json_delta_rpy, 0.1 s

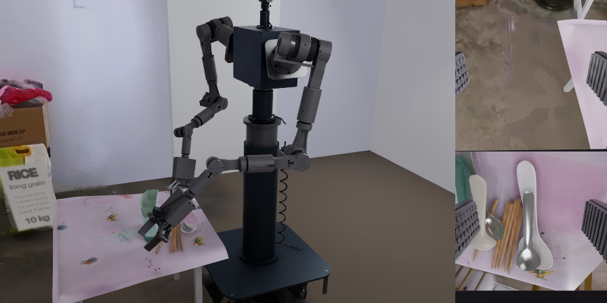R 344 -103 69, 26 40 -88, -96 -3 -29, 74. L 610 428 227, 75 -2 -66, 1 -100 3, 81. Base. Head 0 60. Camera 815 1651 967, -35 -87 -34, -93 37 0

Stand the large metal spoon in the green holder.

{"right": {"position": {"x": 0.6, "y": 0.4, "z": -0.8}, "rotation": {"roll": -0.1, "pitch": -0.1, "yaw": 0.3}, "grip": 0.90}}
